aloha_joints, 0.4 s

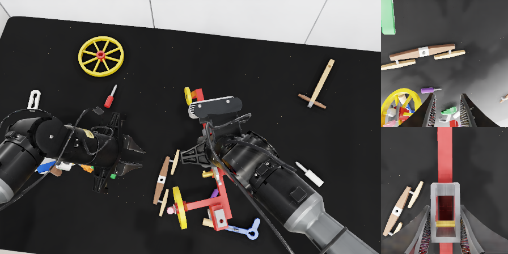R joints 45 98 -82 -11 55 33, 321 -30 156, 40 20 -90, 31 -95 -8, 23. L joints -19 84 -61 -32 54 -78, 289 118 131, 16 -51 -85, 95 -15 27, 21. Camera 103 -8 800, 36 3 -93, 9 -100 0
[-0.325, 1.470, -1.061, -0.561, 0.944, -1.368, 0.21, 0.783, 1.705, -1.437, -0.200, 0.963, 0.576, 0.23]

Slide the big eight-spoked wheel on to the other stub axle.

[-0.282, 1.590, -1.182, -0.438, 0.901, -1.189, 0.20, 0.836, 1.604, -1.335, -0.189, 0.968, 0.252, 0.00]
